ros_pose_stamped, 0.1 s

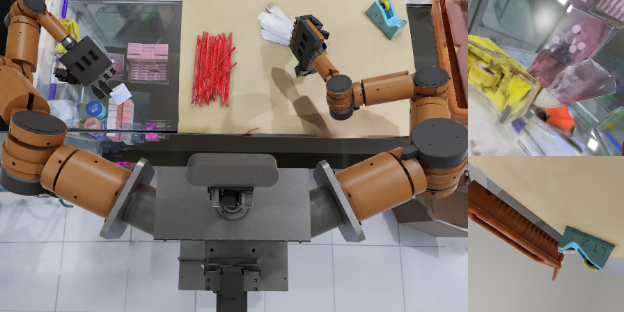R 544 -324 76, 24 -83 -50, -97 -18 -18, 28, tips -97 -78 145, -96 -114 149, -63 -118 143, -38 -90 41, -19 -109 34. L 399 548 37, 15 44 -89, -6 -89 -45, 69, tips -95 70 152, -115 139 152, -91 158 149, -36 90 43, -19 109 34. Camera -146 -6 1270, 22 1 -98, 1 -100 0
right_pose: {position: {x: 0.5445, y: -0.3244, z: 0.0765}, orientation: {x: 0.635, y: -0.587, z: 0.430, w: 0.259}}
right_gripper: {position: 0.0276}
right_thumb: {thumb_x: -0.0971, thumb_y: -0.0775, thumb_z: 0.1454}
right_index: {index_x: -0.0956, index_y: -0.1140, index_z: 0.1492}
right_middle: {middle_x: -0.0628, middle_y: -0.1183, middle_z: 0.1426}
right_ring: {ring_x: -0.0378, ring_y: -0.0901, ring_z: 0.0406}
right_little: {little_x: -0.0189, little_y: -0.1090, little_z: 0.0345}
left_pose: {position: {x: 0.3987, y: 0.5476, z: 0.0374}, orientation: {x: -0.970, y: 0.048, z: -0.067, w: 0.230}}
left_gripper: {position: 0.0695}
left_thumb: {thumb_x: -0.0949, thumb_y: 0.0702, thumb_z: 0.1521}
left_index: {index_x: -0.1149, index_y: 0.1393, index_z: 0.1525}
left_middle: {middle_x: -0.0908, middle_y: 0.1577, middle_z: 0.1487}
left_ring: {ring_x: -0.0363, ring_y: 0.0901, ring_z: 0.0435}
left_little: {little_x: -0.0186, little_y: 0.1091, little_z: 0.0344}

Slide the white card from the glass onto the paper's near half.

right_pose: {position: {x: 0.5446, y: -0.3245, z: 0.0765}, orientation: {x: 0.635, y: -0.587, z: 0.430, w: 0.259}}
right_gripper: {position: 0.0262}
right_thumb: {thumb_x: -0.0963, thumb_y: -0.0775, thumb_z: 0.1453}
right_index: {index_x: -0.0955, index_y: -0.1140, index_z: 0.1495}
right_middle: {middle_x: -0.0627, middle_y: -0.1181, middle_z: 0.1426}
right_ring: {ring_x: -0.0380, ring_y: -0.0903, ring_z: 0.0403}
right_little: {little_x: -0.0191, little_y: -0.1093, little_z: 0.0346}
left_pose: {position: {x: 0.3879, y: 0.5348, z: 0.0346}, orientation: {x: -0.970, y: 0.040, z: -0.065, w: 0.231}}
left_gripper: {position: 0.0697}
left_thumb: {thumb_x: -0.0947, thumb_y: 0.0701, thumb_z: 0.1522}
left_index: {index_x: -0.1148, index_y: 0.1394, index_z: 0.1530}
left_middle: {middle_x: -0.0893, middle_y: 0.1554, middle_z: 0.1475}
left_ring: {ring_x: -0.0367, ring_y: 0.0904, ring_z: 0.0431}
left_little: {little_x: -0.0188, little_y: 0.1093, little_z: 0.0342}
